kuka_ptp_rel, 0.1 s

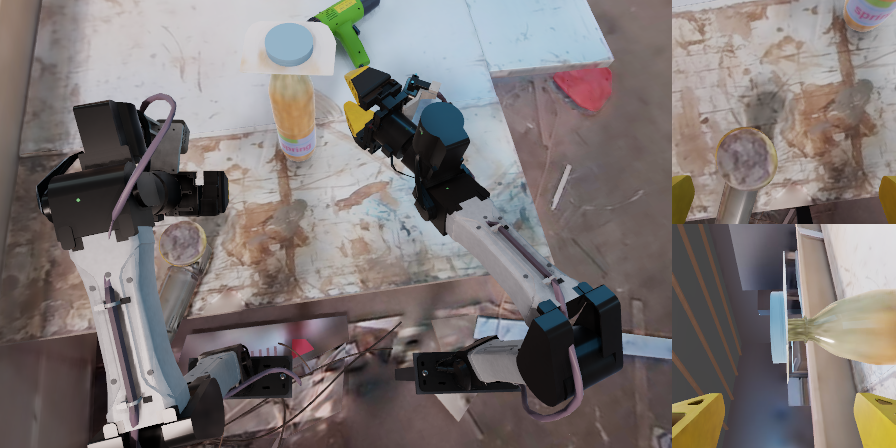R joints 23 87 63 22 -17 90, 429 5 331, 76 65 -2, -2 0 -100, 65. L joints 12 76 97 -83 6 12, 273 273 301, 47 0 -88, -2 -100 -1, 94. Camera -5 49 868, 36 -2 -93, -2 -100 1

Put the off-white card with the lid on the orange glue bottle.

R: PTP_REL {A1 -0.19, A2 -0.57, A3 -0.43, A4 -0.17, A5 -0.16, A6 0.00}
